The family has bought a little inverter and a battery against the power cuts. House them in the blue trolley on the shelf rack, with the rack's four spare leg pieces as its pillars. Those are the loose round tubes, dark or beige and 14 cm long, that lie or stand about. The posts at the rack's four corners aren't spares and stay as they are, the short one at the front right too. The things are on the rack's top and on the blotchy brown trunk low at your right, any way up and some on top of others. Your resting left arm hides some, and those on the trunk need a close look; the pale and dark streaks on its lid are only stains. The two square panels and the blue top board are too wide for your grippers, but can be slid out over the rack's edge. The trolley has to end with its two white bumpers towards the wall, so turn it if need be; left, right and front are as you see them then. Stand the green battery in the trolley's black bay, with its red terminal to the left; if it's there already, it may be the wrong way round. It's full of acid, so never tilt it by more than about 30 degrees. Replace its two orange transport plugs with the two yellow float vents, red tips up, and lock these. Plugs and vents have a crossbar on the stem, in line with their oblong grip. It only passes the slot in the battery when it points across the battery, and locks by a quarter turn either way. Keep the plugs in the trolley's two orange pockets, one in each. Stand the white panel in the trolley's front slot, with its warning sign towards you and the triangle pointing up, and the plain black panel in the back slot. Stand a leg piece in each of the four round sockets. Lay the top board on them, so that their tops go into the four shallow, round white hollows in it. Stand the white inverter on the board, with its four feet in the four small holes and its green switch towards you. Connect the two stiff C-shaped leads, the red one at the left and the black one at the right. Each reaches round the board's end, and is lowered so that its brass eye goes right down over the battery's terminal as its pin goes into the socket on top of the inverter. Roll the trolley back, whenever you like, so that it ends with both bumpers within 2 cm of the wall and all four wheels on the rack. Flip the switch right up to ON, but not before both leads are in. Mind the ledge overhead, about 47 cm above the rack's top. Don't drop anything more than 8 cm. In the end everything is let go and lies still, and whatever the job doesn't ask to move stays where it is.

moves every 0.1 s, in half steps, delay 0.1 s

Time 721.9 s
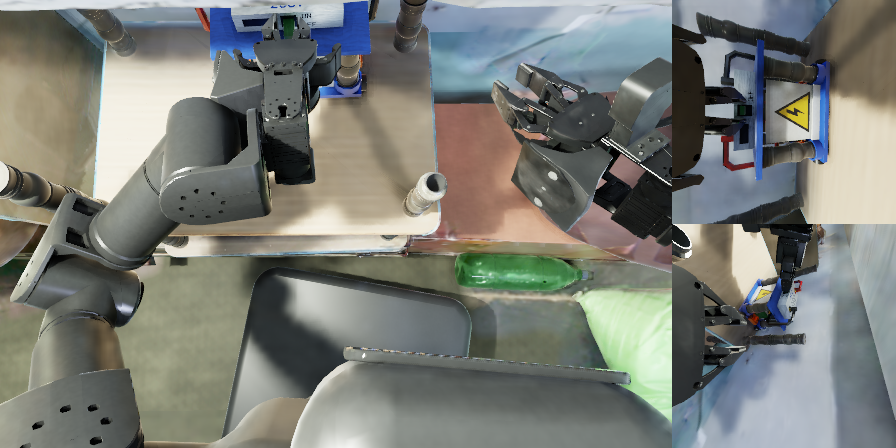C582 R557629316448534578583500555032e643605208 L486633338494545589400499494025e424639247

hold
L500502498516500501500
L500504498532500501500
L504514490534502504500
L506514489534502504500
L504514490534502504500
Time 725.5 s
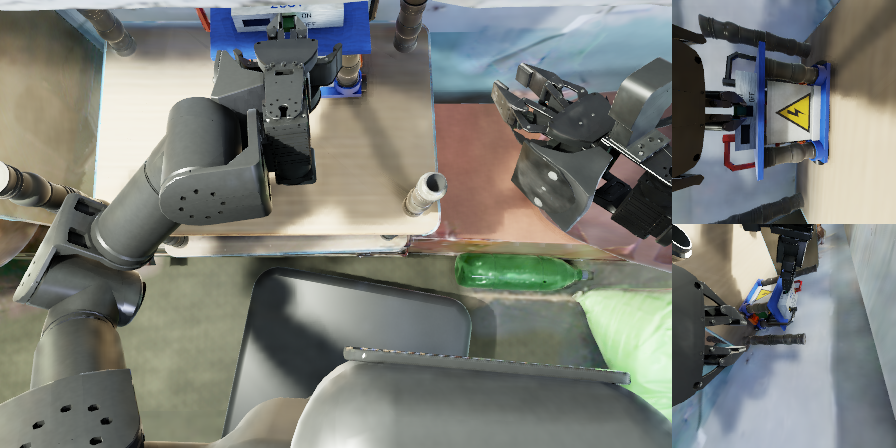C582 R557629316448534578583500555032e643605208 L486633338494544590400500494015e425638249

hold
hold
hold
L500498500502500500516
L500498500502500500516
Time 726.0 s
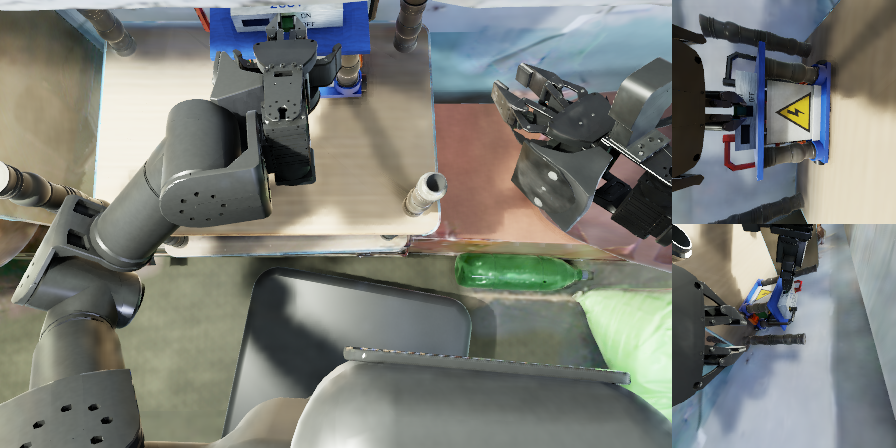C582 R557629316448534578583500555032e643605208 L486632338494544590400500494016e425638249

L500498500500500500513
L500502500500500500505
hold
hold
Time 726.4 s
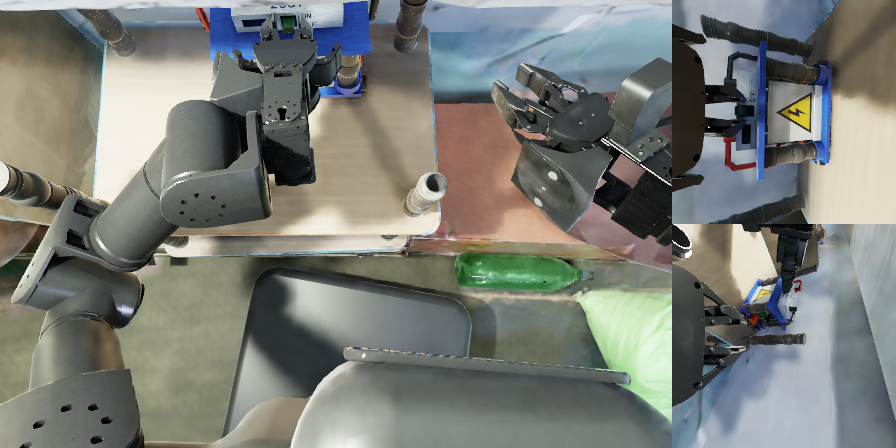C582 R557629316448534578583500555032e643605208 L486632338494543590400500494029e424638248

hold
L503490470502500500500
L504480440506500501500
L507492420520504501500
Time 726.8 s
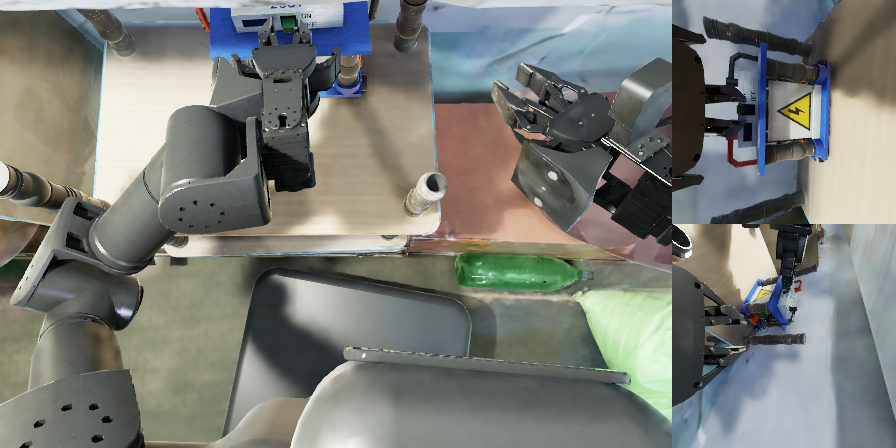C582 R557629316448534578583500555032e643605208 L486630333493542591400499493029e422639244

L506510418532504501500
L508524426526504500500
L510522443520504499500
L505514460516504501500
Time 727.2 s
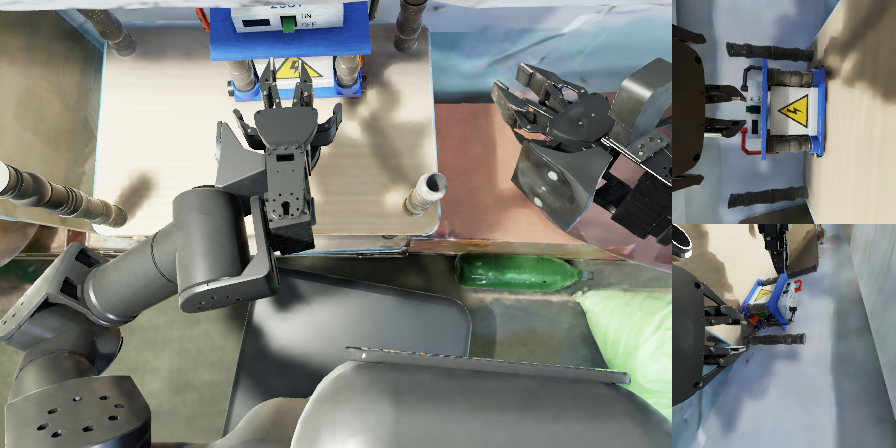C582 R557629316448534578583500555032e643605208 L486632320494521598400500494029e416642232

L504516466512504502500
L502510476508502499500
L503510482506500499500
L502502490
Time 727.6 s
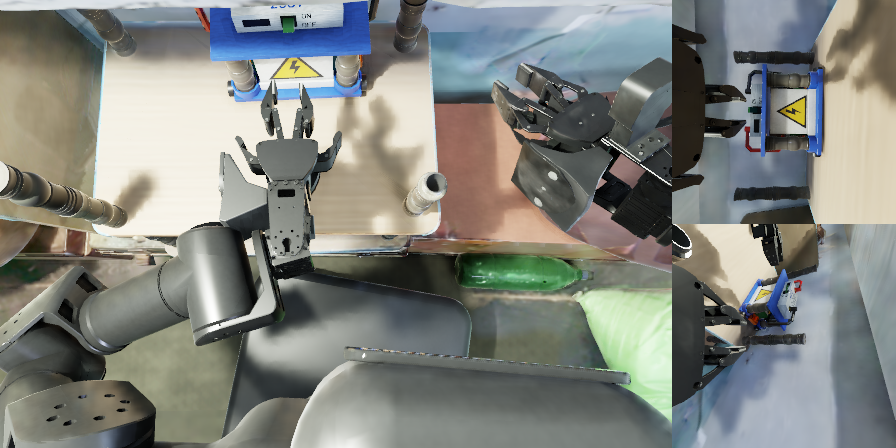C582 R557629316448534578583500555032e643605208 L487633315495514599400500495029e413642226

L501504496
hold
hold
hold
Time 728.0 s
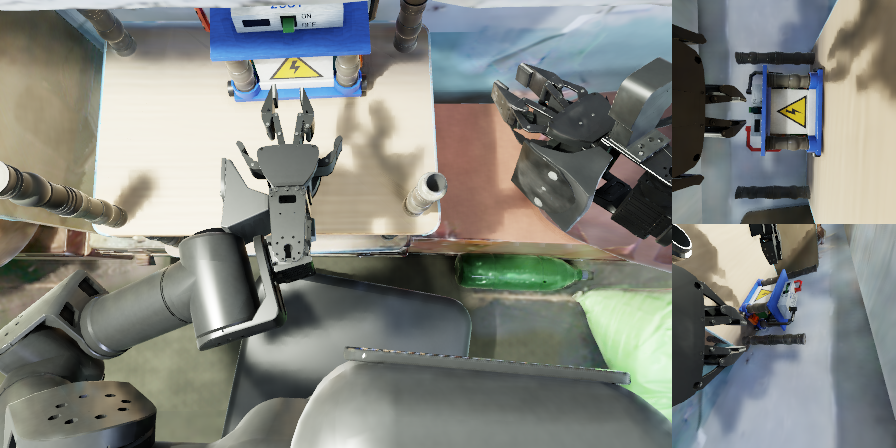C582 R557629316448534578583500555032e643605208 L487634314495514599400500495029e413642225

hold
hold
hold
hold
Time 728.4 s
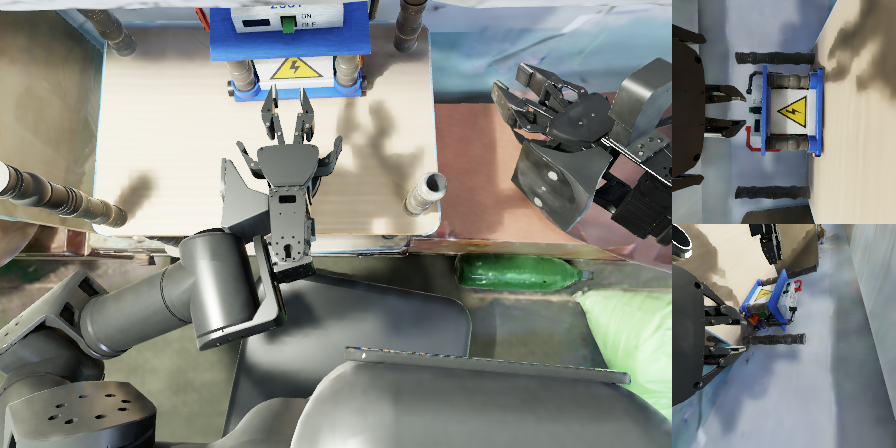C582 R557629316448534578583500555032e643605208 L487634314495514599400500495029e413642225

hold
hold
hold
hold
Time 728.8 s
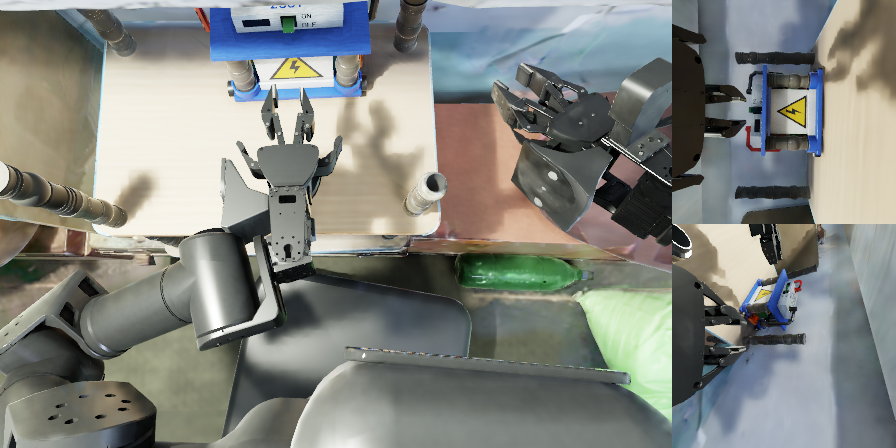C582 R557629316448534578583500555032e643605208 L487634314495514599400500495029e413642225

hold
hold
hold
hold
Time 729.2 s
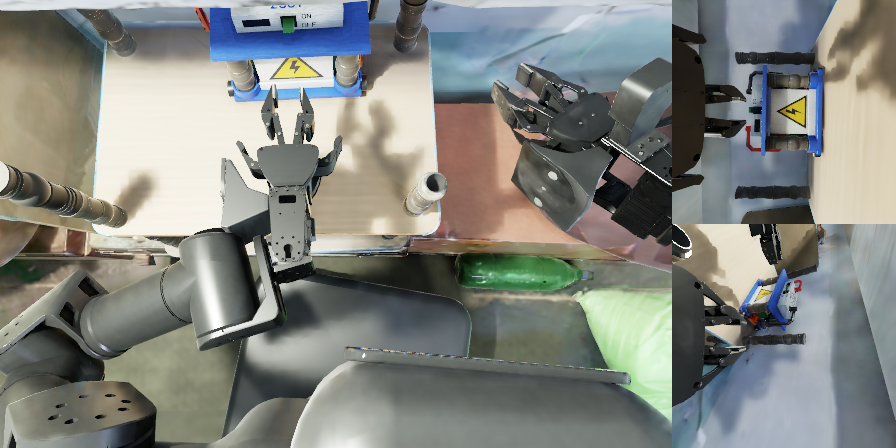C582 R557629316448534578583500555032e643605208 L487634314495514599400500495029e413642225

done
